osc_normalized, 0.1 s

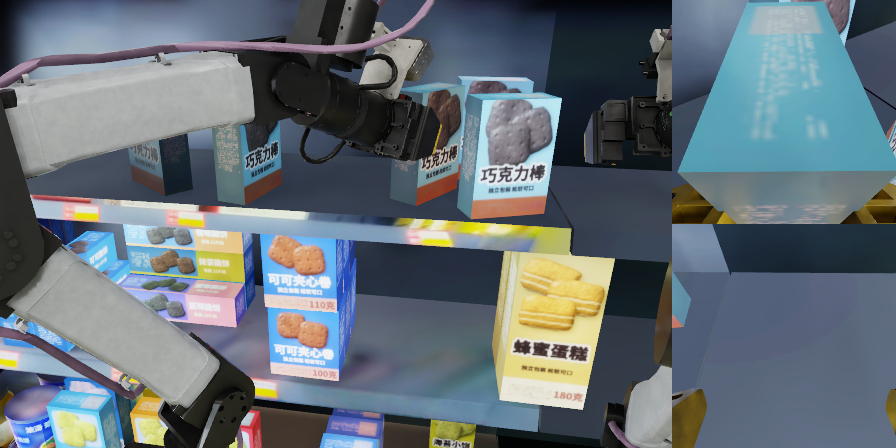R 274 -248 319, 84 3 -55, 4 -100 0, 94. L 264 21 332, 78 -51 -36, -55 -83 -1, 34. Camera -401 4 487, 91 15 -38, 16 -99 0

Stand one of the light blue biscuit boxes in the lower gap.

[0.000, 0.000, 0.000, 0.000, 0.000, 0.000, -1.00, 0.000, 0.000, 0.000, 0.000, 0.005, -0.002, 0.47]
